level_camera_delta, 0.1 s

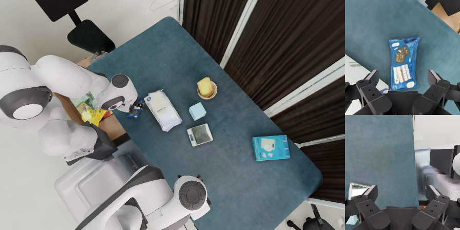R 42 874 -42, -2 100 1, -85 -1 -52, 85. L -220 1129 385, 1 100 0, -95 1 30, 85. Camera 1189, 0 96 28, 100 0 0

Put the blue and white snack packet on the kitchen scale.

L498536502500501502500
